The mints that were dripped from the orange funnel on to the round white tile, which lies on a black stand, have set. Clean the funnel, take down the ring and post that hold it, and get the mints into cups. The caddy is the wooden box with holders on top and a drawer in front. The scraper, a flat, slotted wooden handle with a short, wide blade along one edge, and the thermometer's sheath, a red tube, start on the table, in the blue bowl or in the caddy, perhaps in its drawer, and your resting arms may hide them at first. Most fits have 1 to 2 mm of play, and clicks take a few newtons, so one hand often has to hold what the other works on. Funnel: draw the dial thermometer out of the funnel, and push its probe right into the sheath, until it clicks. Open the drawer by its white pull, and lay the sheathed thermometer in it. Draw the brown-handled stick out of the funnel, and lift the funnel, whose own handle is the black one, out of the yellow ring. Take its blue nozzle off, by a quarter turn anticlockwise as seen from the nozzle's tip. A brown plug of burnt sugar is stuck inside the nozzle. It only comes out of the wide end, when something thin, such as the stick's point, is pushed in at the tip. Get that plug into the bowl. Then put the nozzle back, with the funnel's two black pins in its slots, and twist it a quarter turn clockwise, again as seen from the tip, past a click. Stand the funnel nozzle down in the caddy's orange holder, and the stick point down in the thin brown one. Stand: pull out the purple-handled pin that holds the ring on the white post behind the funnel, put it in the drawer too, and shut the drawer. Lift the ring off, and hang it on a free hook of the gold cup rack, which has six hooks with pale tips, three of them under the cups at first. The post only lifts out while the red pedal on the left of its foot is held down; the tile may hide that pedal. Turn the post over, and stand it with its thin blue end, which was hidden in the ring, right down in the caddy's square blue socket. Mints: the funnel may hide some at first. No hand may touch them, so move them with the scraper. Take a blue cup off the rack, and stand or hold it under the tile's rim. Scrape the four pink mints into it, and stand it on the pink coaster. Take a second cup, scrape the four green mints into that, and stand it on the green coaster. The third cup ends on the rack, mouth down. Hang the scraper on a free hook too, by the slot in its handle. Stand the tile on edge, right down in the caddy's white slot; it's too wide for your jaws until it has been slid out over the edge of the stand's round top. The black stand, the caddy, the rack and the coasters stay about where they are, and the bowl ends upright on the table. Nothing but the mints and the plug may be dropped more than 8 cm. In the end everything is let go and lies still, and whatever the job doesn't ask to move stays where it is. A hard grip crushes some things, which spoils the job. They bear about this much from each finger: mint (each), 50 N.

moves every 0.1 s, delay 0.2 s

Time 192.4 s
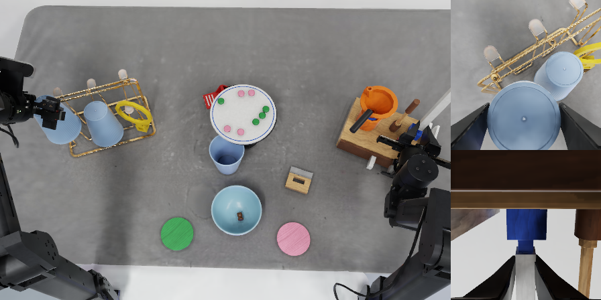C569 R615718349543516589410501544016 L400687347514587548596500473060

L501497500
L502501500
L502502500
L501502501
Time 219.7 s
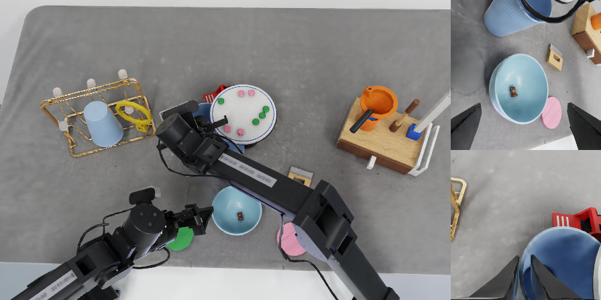C569 R473719355486567573593484532015 L481709294561563549573432496075

R499499498
R498498499
R499498499
hold
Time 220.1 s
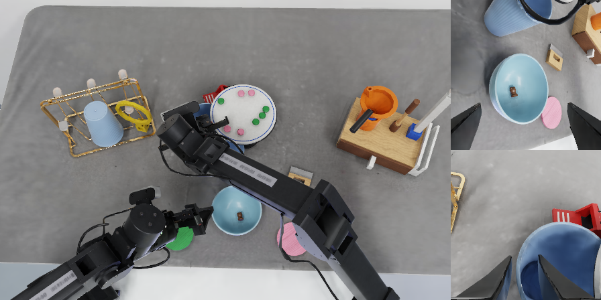C569 R473720354486568572593484533023 L481709294561563549573432496075

hold
hold
hold
hold
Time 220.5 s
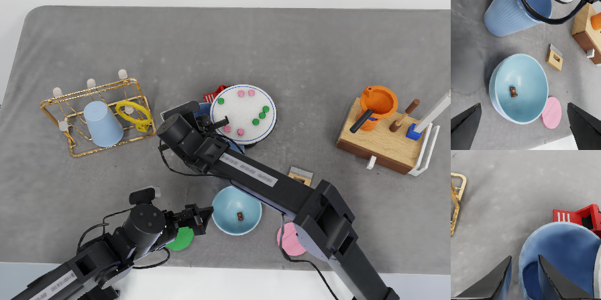C569 R473720354486568572593484534023 L481709294561563549573432496075

R502492491
R503484483
R508475480500499501500
R513472479500498501500
R511481486
R518484495501497501500 L506499502500501502500
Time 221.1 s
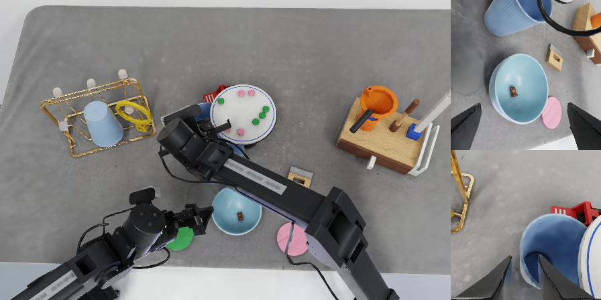C569 R475713347484568571592485536023 L481709294561563549573432496075

R525484498501494501500 L512498505501501505500
R527478501501493503500 L514495506501501505500
R527476503502492504500 L516494507501502506500
R529482500502490504500 L520495508501502507500
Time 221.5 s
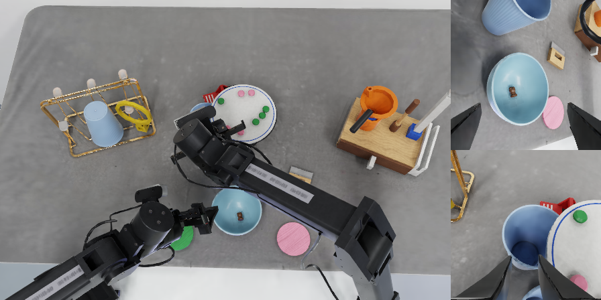C569 R483706344479568570591487540023 L484709295559565548576435496075

R530484500502490503500 L521496508501502508500
R531485501503489504517 L516496507501502507500
R532487500503489504517 L512497506501501506500
R532489500503489504509 L510498505501501505500
